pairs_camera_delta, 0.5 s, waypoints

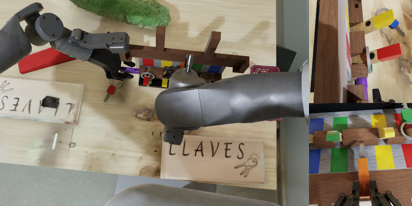R 68 -81 692, 6 -31 95, -99 -12 3, 14. L -69 -93 802, 70 27 66, -11 95 -28, 29. Camera 841, 0 -27 -96

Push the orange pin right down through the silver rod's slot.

R: position x=+0 y=-12 z=+11 rotation rx=+0.3 ry=+0.1 rz=-0.5 grip=-14 | L: position x=+0 y=+0 z=+0 grip=+1
